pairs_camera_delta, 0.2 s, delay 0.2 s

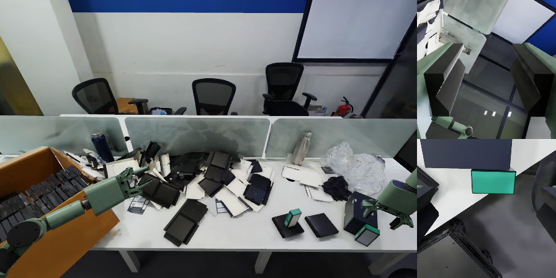R 663 320 704, 0 81 58, 82 33 -47, 69. L -241 140 695, 72 -33 61, -27 -94 -20, 35. Base. Camera 821, 0 -82 -58

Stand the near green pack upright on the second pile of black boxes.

R: position x=+3 y=+39 z=+22 rotation rx=-0.2 ry=+0.6 rz=+0.9 grip=-11 | L: position x=+0 y=+0 z=+0 rotation rx=+0.1 ry=+0.0 rz=+0.0 grip=+1 | base forward=+0 left=+0 turn_left=+0.0
